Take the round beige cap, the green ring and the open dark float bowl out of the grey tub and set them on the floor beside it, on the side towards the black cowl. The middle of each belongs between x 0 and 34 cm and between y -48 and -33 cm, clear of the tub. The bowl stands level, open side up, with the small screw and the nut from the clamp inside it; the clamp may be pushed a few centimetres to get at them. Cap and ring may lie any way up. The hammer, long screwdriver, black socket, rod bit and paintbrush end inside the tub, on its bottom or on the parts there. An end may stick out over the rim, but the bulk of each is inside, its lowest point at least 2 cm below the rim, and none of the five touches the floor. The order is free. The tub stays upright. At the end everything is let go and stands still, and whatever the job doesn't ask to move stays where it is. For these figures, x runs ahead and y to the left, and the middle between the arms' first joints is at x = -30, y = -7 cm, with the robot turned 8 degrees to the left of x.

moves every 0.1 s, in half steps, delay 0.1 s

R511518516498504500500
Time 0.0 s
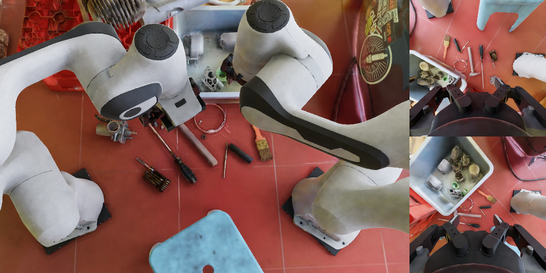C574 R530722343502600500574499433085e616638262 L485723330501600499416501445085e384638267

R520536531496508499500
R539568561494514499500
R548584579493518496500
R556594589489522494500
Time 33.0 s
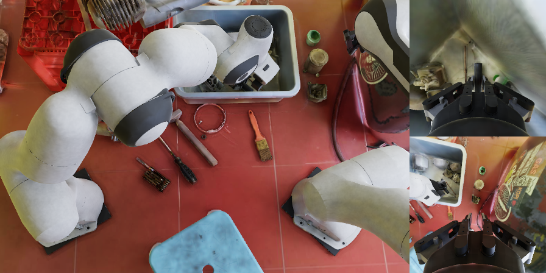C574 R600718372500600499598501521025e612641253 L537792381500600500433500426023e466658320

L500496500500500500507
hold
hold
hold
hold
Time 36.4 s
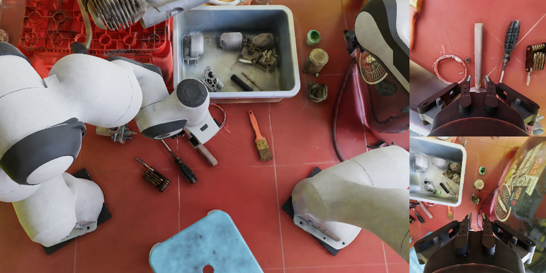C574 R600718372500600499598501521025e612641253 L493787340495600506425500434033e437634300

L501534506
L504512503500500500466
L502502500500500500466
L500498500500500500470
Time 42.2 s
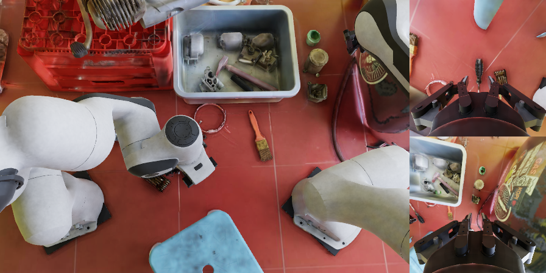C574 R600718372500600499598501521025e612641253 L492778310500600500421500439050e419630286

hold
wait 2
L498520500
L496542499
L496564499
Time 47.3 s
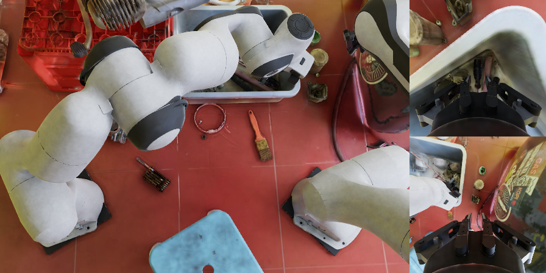C574 R600718372500600499598501521025e612641253 L556782384494599510449506414038e471664319

L480434498498508502500
L462416484496520499500
L458392463494532499500
L475390411492540498516
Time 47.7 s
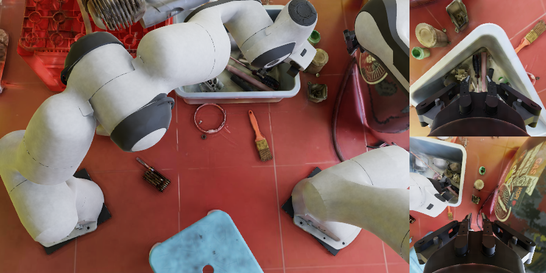C574 R600718372500600499598501521025e612641253 L552766382495599509440504420038e465655316

L498412377492544498516
L513478352492546498515
L511516351492544498507
L500566376493538496500
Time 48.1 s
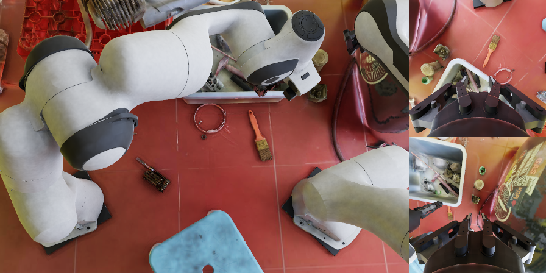C574 R600718372500600499598501521025e612641253 L552751360497600505420501440055e454644307

L492590394495534497500
L489604424496528497500
L497600444496522497500
L502570468498514498500
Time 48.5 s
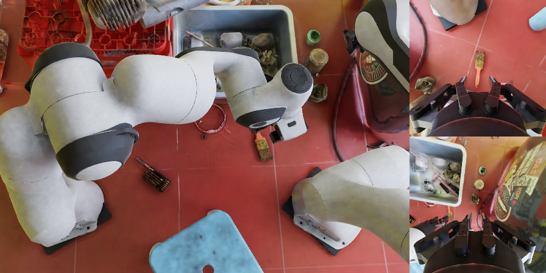C574 R600718372500600499598501521025e612641253 L550771335499600500407499465056e456644304

L504546480500510500500
L504514491
L500502498
hold
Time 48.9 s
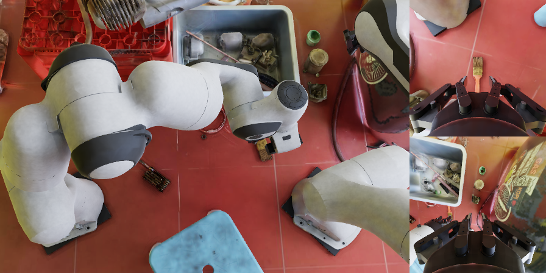C574 R600718372500600499598501521025e612641253 L551779331499600500404499470056e460647305

hold
hold
hold
L503520496
L504540493500502498500
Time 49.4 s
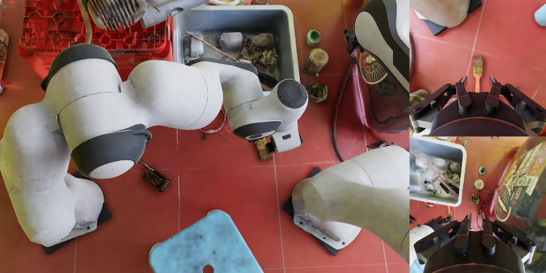C574 R600718372500600499598501521025e612641253 L551779332499600500404500470056e461647305

L504564493
L503570496500502500500
L502550502
L505532503
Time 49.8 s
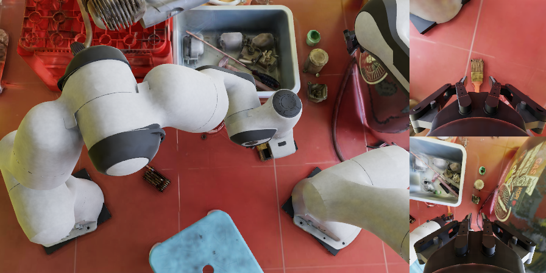C574 R600718372500600499598501521025e612641253 L551790330500600500404500472056e465651307

L504512503500500498460
L502506502500500500460
L500502500500500500460
L500502502500500500460
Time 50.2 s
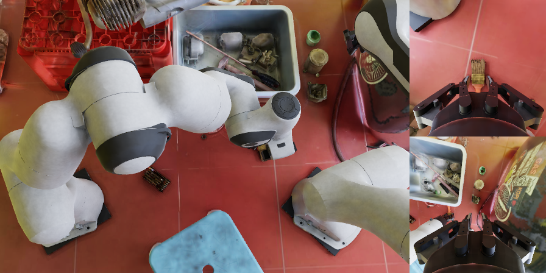C574 R600718372500600499598501521025e612641253 L551794331500600500404500472040e467654308

L502500502500500500464
L502502500500500500467
L502502500500500500468
L500502500500500500468
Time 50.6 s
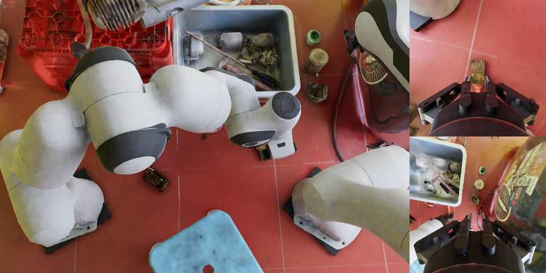C574 R600718372500600499598501521025e612641253 L551794331500600500404500472032e467653308

hold
L501482504
L503460507
L498442491500492500490
L489438471500484502490
L483420452500470502490
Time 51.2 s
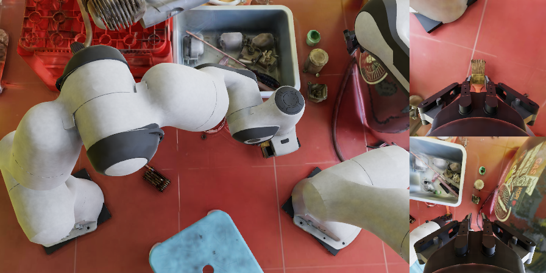C574 R600718372500600499598501521025e612641253 L552786330500600500405500468032e463650306

L483394450500458500490
L483364493502448500490
L482362531502442502490
L491396588500448502490
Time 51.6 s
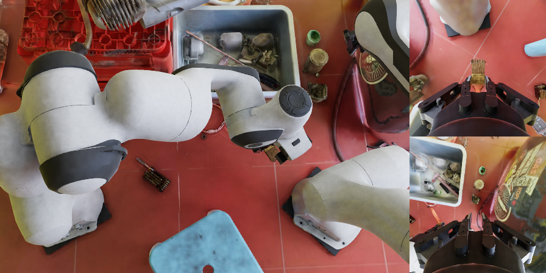C574 R600718372500600499598501521025e612641253 L549763325500600501421501439032e452640299

L498424614500454502490
L499464630500462500490
L500480631500468500490
L503504629498474500490
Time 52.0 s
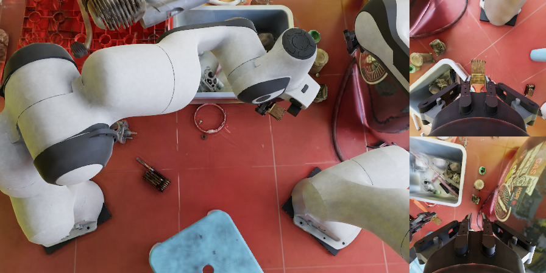C574 R600718372500600499598501521025e612641253 L548749350500600501445501417032e449640302

L502518631498478502490
L502552621498484500490
L501574608498488500490
L503606568498492500490
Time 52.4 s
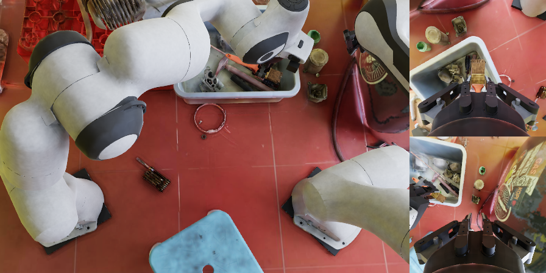C574 R600718372500600499598501521025e612641253 L548756376500600500458500409032e457648312

L504618542
L505602507
L505576497
L503540495
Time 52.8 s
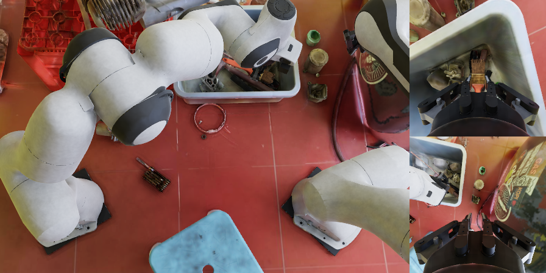C574 R600718372500600499598501521025e612641253 L548778384499600500460499408032e466658320

L501526496
L500512498500498498514
L500502500500498498514
L500496500500500500514
